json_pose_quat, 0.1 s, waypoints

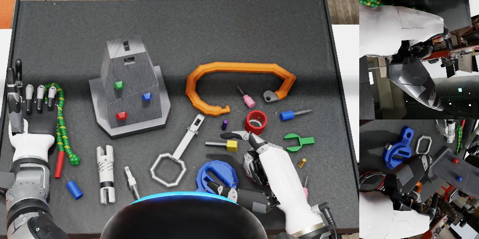R 275 -73 119, 37 89 -25, 88 -26 40, 68, tips 6 57 185, -5 142 181, -14 82 116, -32 84 115, -51 89 116. L 437 262 121, 76 16 63, -61 -14 78, 96, tips -2 -37 184, -9 -154 179, -21 -81 116, -38 -83 114, -56 -87 113. Camera 2 17 861, 42 -3 -91, -1 -100 3
{"right": {"position": [0.275, -0.073, 0.119], "rotation": [0.225, -0.551, -0.565, -0.571], "gripper": 0.068, "thumb": [0.006, 0.057, 0.185], "index": [-0.005, 0.142, 0.181], "middle": [-0.014, 0.082, 0.116], "ring": [-0.032, 0.084, 0.115], "little": [-0.051, 0.089, 0.116]}, "left": {"position": [0.437, 0.262, 0.121], "rotation": [0.567, 0.273, 0.333, 0.702], "gripper": 0.096, "thumb": [-0.002, -0.037, 0.184], "index": [-0.009, -0.154, 0.179], "middle": [-0.021, -0.081, 0.116], "ring": [-0.038, -0.083, 0.114], "little": [-0.056, -0.087, 0.113]}}

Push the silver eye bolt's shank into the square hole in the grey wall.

{"right": {"position": [0.282, -0.071, 0.124], "rotation": [0.167, -0.543, -0.637, -0.521], "gripper": 0.058, "thumb": [0.006, 0.060, 0.185], "index": [-0.005, 0.140, 0.181]}}
